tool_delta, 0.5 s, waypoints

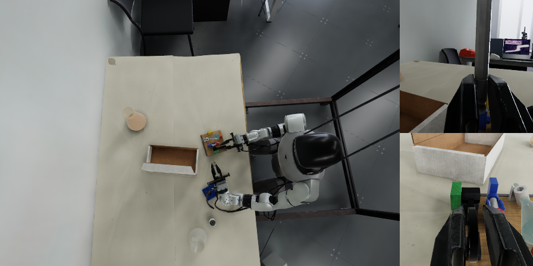R 115 1100 214, -95 11 -29, -29 -1 96, 15. L 65 1017 108, -29 -30 91, 95 -2 30, 10. Camera 1143, 0 97 25, 100 0 0

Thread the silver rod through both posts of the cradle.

R565480508521493496512 L500500500500500500490
